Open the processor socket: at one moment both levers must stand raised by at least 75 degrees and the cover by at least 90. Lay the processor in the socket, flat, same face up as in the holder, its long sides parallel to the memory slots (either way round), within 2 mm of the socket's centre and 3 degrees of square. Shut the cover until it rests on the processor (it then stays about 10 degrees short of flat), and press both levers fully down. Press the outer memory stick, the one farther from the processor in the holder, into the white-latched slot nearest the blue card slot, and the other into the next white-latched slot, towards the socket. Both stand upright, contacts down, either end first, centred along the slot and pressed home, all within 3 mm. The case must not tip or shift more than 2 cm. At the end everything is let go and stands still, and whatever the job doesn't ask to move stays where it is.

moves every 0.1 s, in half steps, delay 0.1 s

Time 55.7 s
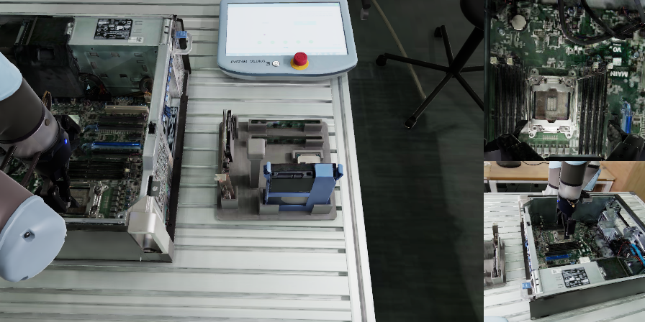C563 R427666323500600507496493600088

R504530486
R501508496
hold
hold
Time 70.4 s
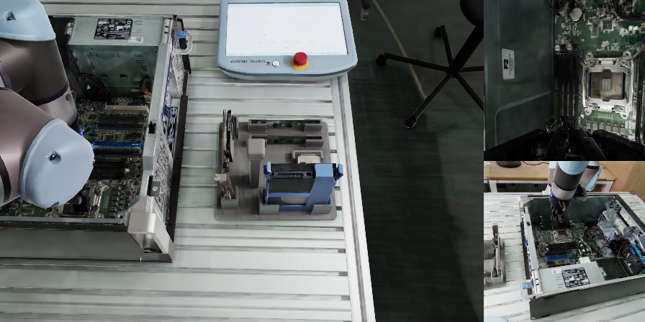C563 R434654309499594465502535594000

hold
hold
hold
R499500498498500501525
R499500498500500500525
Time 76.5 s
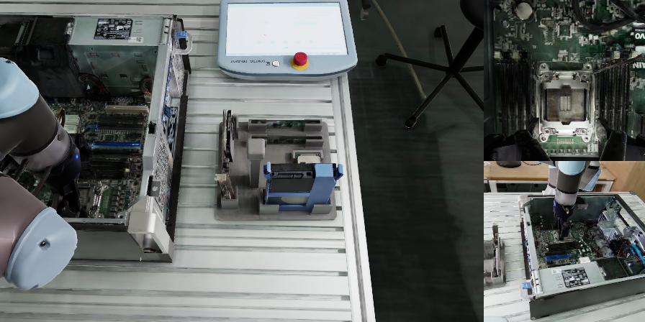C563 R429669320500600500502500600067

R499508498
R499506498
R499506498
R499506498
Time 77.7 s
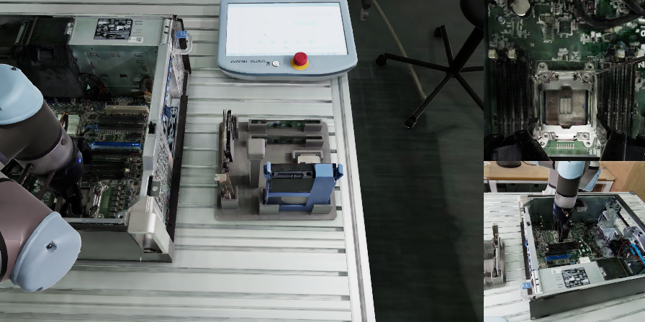C563 R429672320500600500502500600067

hold
hold
R499500498500500500481
R499500498500500500481
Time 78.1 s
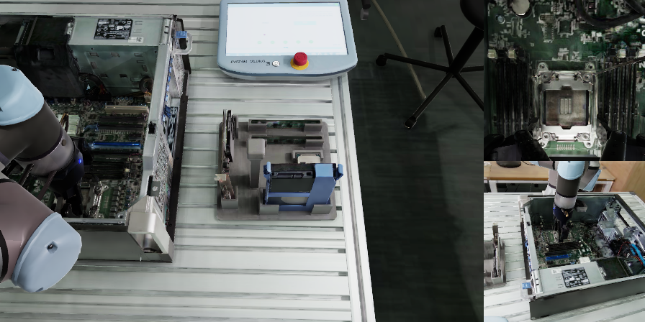C563 R429672320500600500502500600067

R499500498500500500481
R500500500500500500488
R500500500500500500488
R500500500500500500488
R500500500
hold
R500500500
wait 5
R498490501
R498482501
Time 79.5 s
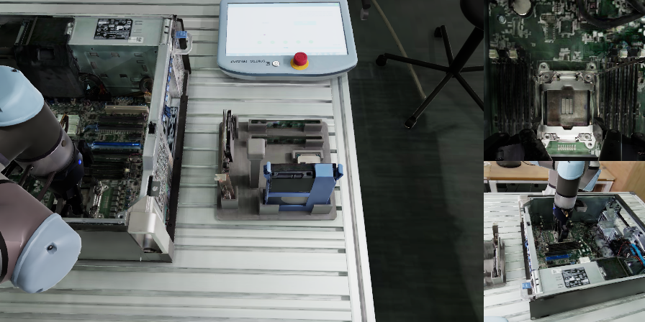C563 R429672319500600500502500600060

R494472502
R494470500
R494474502
R492474500
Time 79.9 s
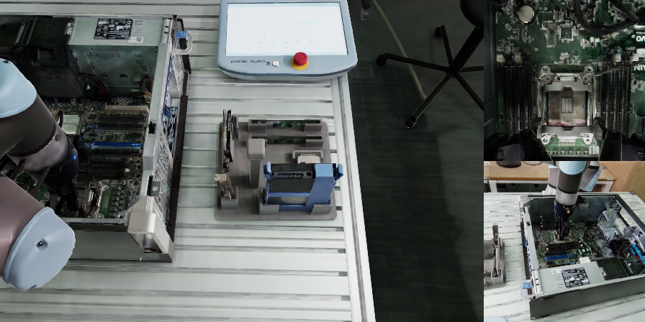C563 R427667319500600500502500600060

R488474501
R488474501
R485476500
R484476501
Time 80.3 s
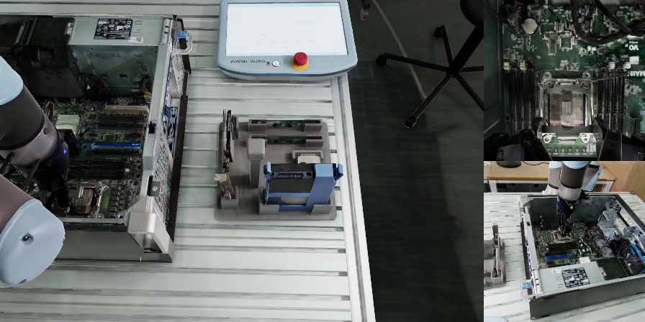C563 R425663319500600499502501600060

R484478501
R482482501
R477482500
R477482500
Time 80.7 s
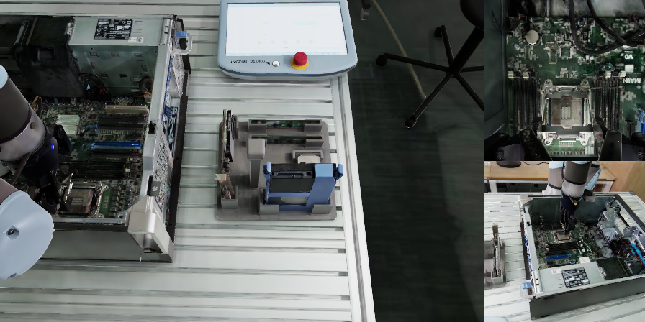C563 R422660319500600499502501600060

R484488501
R492494500
R494496502
R494496502
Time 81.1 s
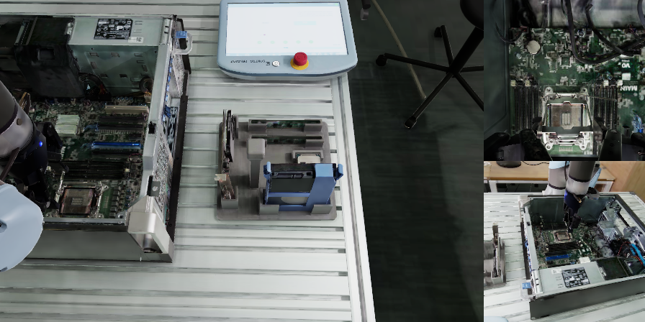C563 R420658319500600500502500600060

R494496502
R494496502
R494496500
R492496500
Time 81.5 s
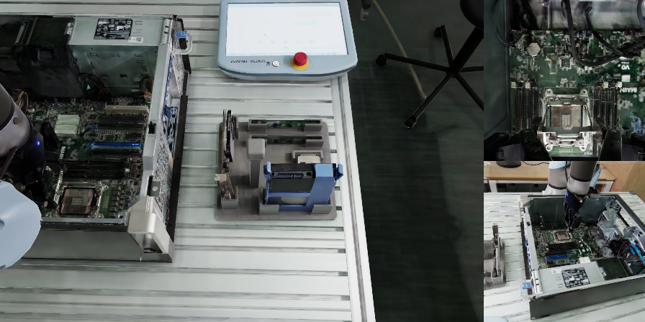C563 R419658319500600499502501600060

R492496500
R494496502
R494496502
R494496502
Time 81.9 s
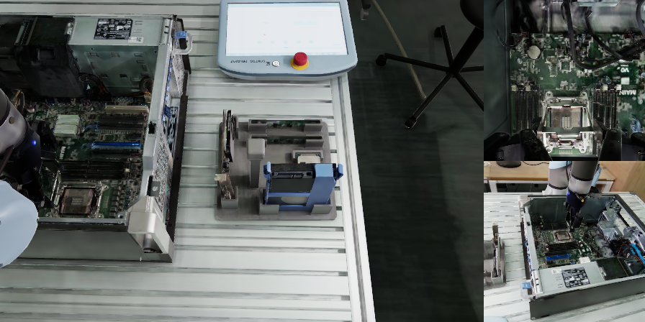C563 R418658319500600499502501600060

R494496502
R496498501
hold
hold
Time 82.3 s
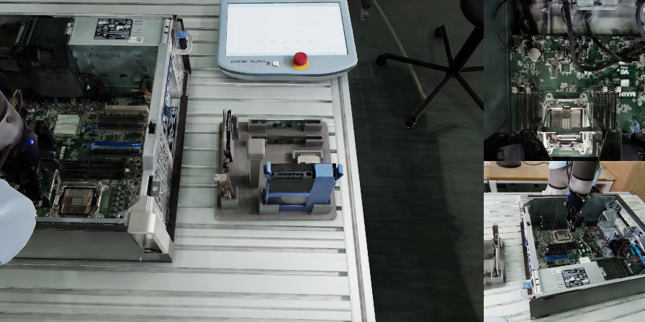C563 R417657319500600499502501600060

hold
R498498501502500499514
R498498501502500499512
R498498501500500500512
R500500500500500500505
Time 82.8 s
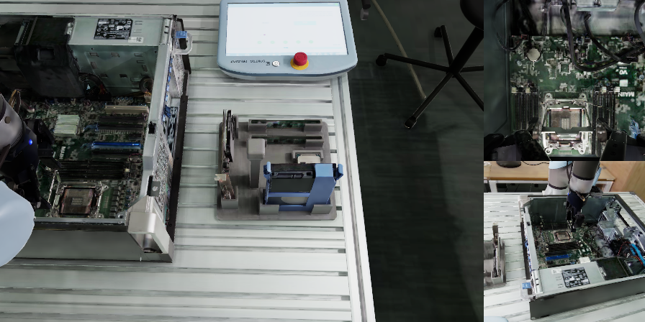C563 R417657320500600500502500600073

hold
hold
hold
hold
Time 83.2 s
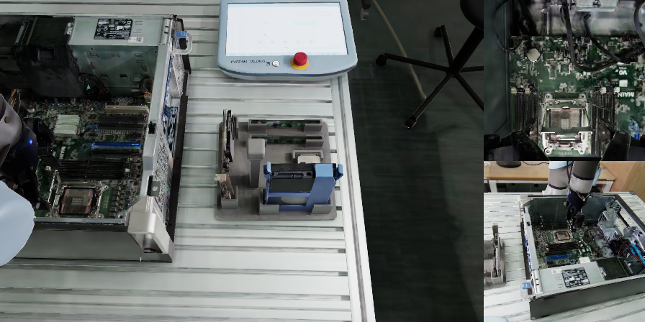C563 R417657320500600500502500600072

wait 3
R512502499498500501495
R523502500498500501495
R533504499500500500495
R534502503
R532502501
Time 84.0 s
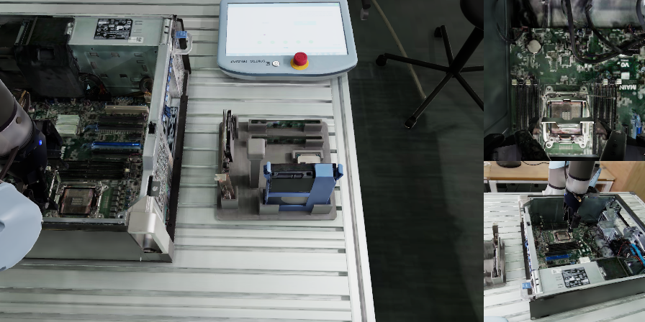C563 R422658319500600500502500600067

R519498501500500500481
R509494502500500500481
R503492503500500500463
R503490503500500500478
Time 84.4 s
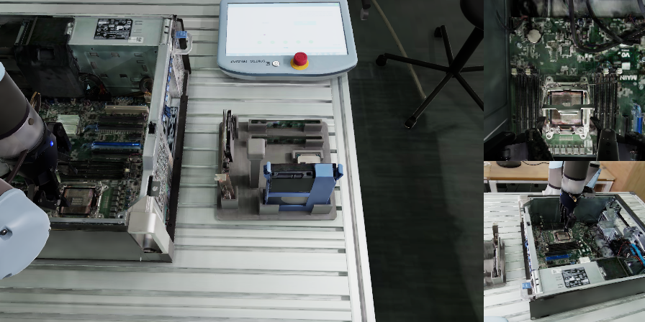C563 R424657319500600500502500600048

R490494503500500500482
R480498502
R471502502
R475502501
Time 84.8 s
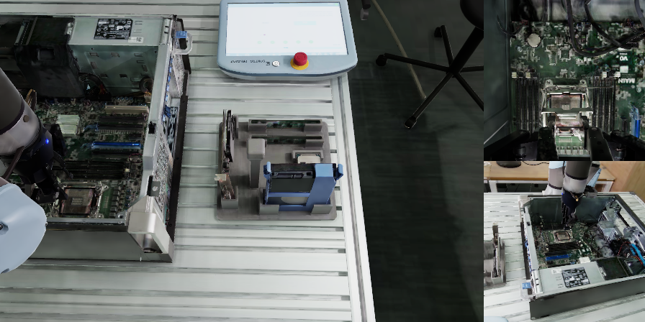C563 R421657319500600500502500600030

R477502500
R480502502
R484502501
R484502503
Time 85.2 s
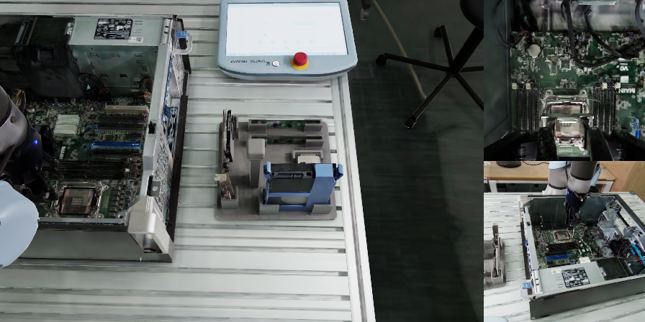C563 R418657320500600500502500600030

R485502500
R485502500
R487502500
R488502501
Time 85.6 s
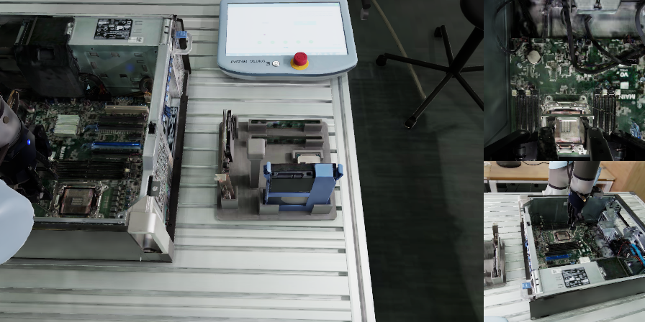C563 R416658319500600500502500600030

R488502501
R490504501
R490504501
R492502500
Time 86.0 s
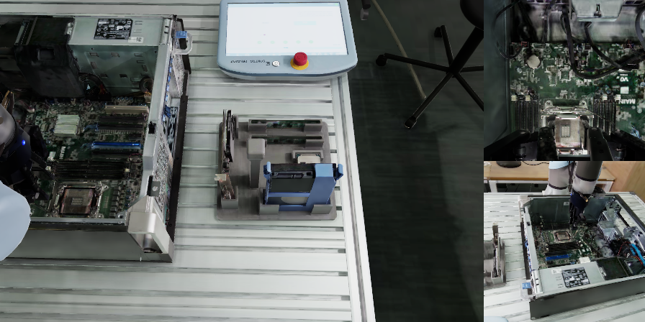C563 R414658320500600500502500600030

R492502500
R494502500
R494502500
R494502502
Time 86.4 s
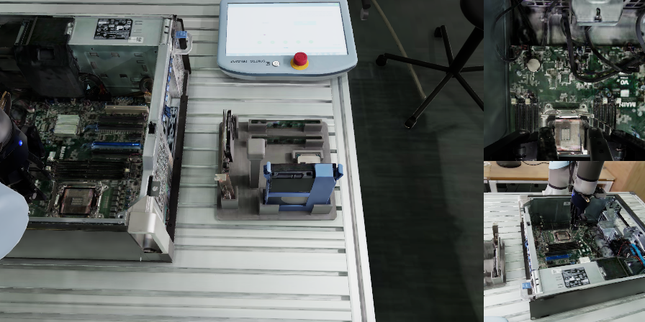C563 R413658320500600500502500600030

R492502502
R492502502
R494500500
R494500500
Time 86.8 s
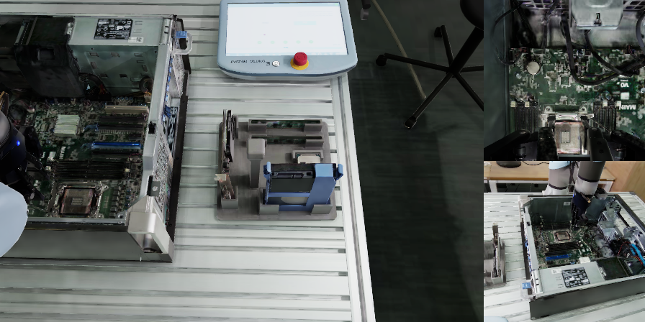C563 R412658320500600500502500600030

R494502500
R492502500
R494502502
R496500501
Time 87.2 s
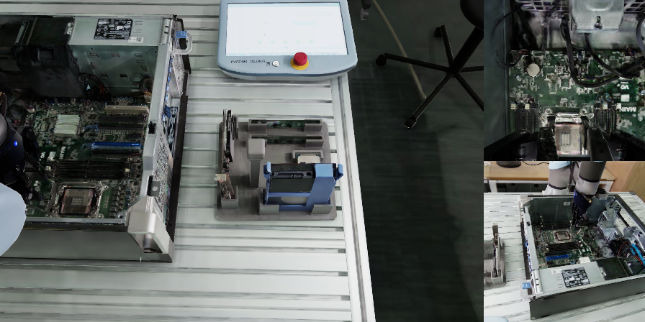C563 R411659320500600500502500600030

hold
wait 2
R505490503
R511480503
R516470504
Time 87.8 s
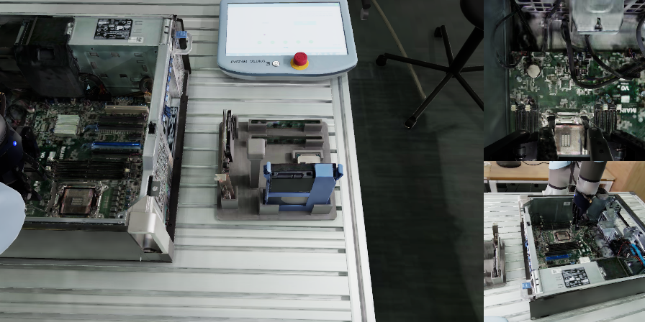C563 R411657320500600500502500600030

R518470503
R518470503
R518470503
R513478502
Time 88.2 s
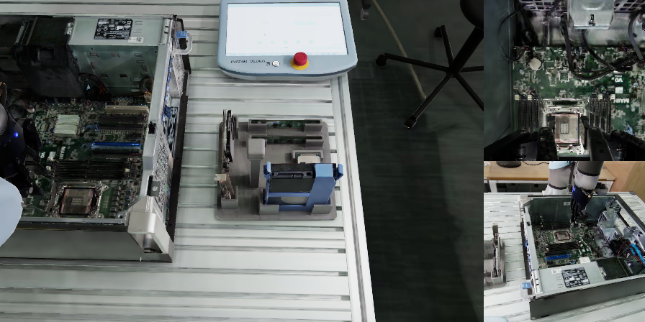C563 R414652320500600500502500600030

R512478505500500500510
R514476506500500500510
R517470508500500500510
R517470508
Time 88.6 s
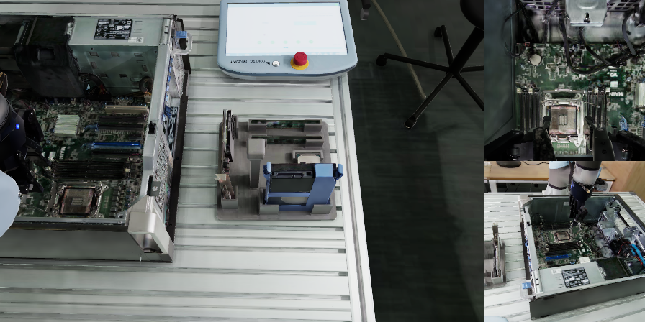C563 R417648321500600500502501600040

R515470508
R515470510
R512478507
R512478507502500499509
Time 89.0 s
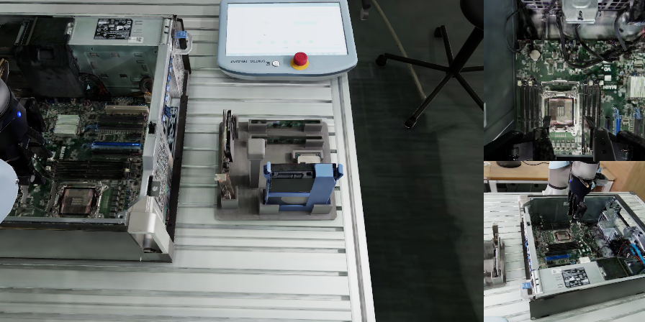C563 R419643322500600499502501600040

R512476507502500499509
R515470508500500500508
R517470508
R517470508
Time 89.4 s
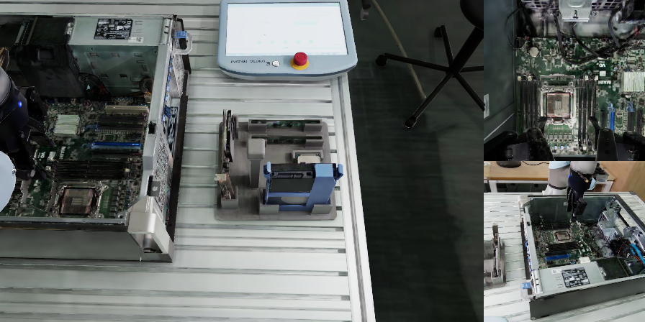C563 R421639323500600500502500600049

R517470510
R512478507
R512480507500500500509
R512478507500500500509
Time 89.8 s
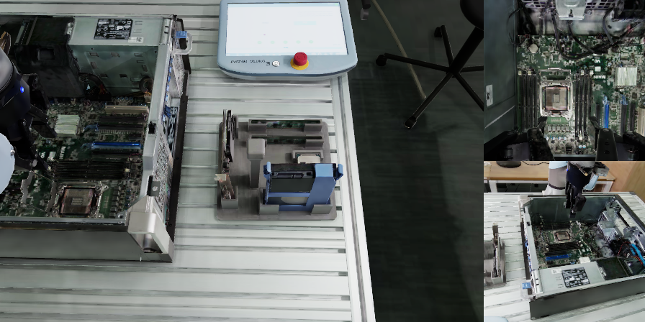C563 R423634324500600499502501600049

R517470510502500499508
R517470508
R517472508
R515470508
